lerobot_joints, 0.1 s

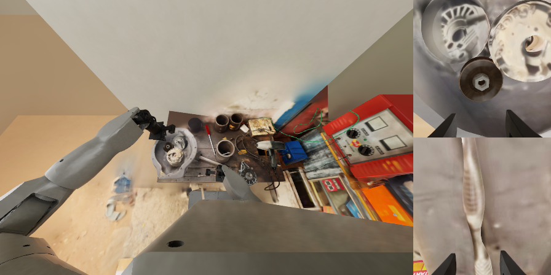R joints 14 -12 34 96 79 -41 74, 276 -41 18, 0 -1 -100, 99 -12 0, 32. L joints 16 61 -34 -108 -17 30 78, 463 315 279, 0 -17 -99, -100 0 0, 34. Torso joints -99. Base. Camera 159 61 908, 44 0 -90, 0 -100 0
{"right_j1.pos": 14.4, "right_j2.pos": -12.2, "right_j3.pos": 33.6, "right_j4.pos": 96.2, "right_j5.pos": 78.6, "right_j6.pos": -40.8, "right_j7.pos": 74.1, "right_grip.pos": 36, "left_j1.pos": 15.7, "left_j2.pos": 61.4, "left_j3.pos": -33.9, "left_j4.pos": -107.8, "left_j5.pos": -17.1, "left_j6.pos": 30.1, "left_j7.pos": 77.9, "left_grip.pos": 38, "t1.pos": -98.9, "forward.pos": 0.0, "left.pos": 0.0, "turn_left.pos": 0.0}

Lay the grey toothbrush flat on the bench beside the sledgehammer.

{"right_j1.pos": 14.5, "right_j2.pos": -12.2, "right_j3.pos": 33.5, "right_j4.pos": 96.5, "right_j5.pos": 79.1, "right_j6.pos": -40.9, "right_j7.pos": 74.6, "right_grip.pos": 36, "left_j1.pos": 15.7, "left_j2.pos": 61.4, "left_j3.pos": -33.9, "left_j4.pos": -107.8, "left_j5.pos": -17.1, "left_j6.pos": 30.1, "left_j7.pos": 77.9, "left_grip.pos": 38, "t1.pos": -98.9, "forward.pos": 0.0, "left.pos": 0.0, "turn_left.pos": 0.0}
